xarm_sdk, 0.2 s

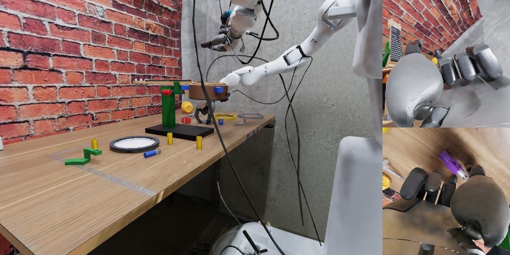R 590 -208 12, -3 -24 -97, -99 15 0, 31, tips -66 -142 229, -61 -181 228, -30 -140 134, -6 -137 139, 10 -146 127. L 462 20 377, 99 -1 11, -2 -100 5, 34, tips -61 149 218, -59 192 219, -28 153 120, -7 157 116, 12 161 110. Camera 28 820 242, 52 -83 -22, -85 -53 0
right.set_servo_cartesian([589.9, -208.0, 11.6, -179.7, -14.0, -98.8])
right.set_gripper_position(281)
right.move_thumb(-65.5, -142.5, 228.8)
right.move_index(-61.4, -181.4, 228.1)
right.move_middle(-29.6, -139.7, 134.4)
right.move_ring(-6.0, -137.0, 139.4)
right.move_little(9.6, -146.5, 127.1)
left.set_servo_cartesian([462.3, 19.6, 376.9, 24.6, -83.1, 154.4])
left.set_gripper_position(303)
left.move_thumb(-61.1, 148.8, 218.5)
left.move_index(-59.3, 192.4, 219.0)
left.move_middle(-28.0, 153.3, 119.7)
left.move_ring(-7.5, 157.1, 116.3)
left.move_little(11.9, 161.2, 110.0)

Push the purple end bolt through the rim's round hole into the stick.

right.set_servo_cartesian([589.1, -206.2, 10.4, -179.9, -13.9, -98.7])
right.set_gripper_position(305)
right.move_thumb(-65.4, -142.7, 228.8)
right.move_index(-61.3, -181.0, 228.0)
right.move_middle(-29.6, -139.8, 134.2)
left.set_servo_cartesian([462.2, 19.6, 376.9, 24.5, -83.1, 154.5])
left.set_gripper_position(325)
left.move_thumb(-60.9, 149.2, 218.3)
left.move_index(-59.0, 191.7, 218.8)
left.move_ring(-7.5, 157.0, 116.3)
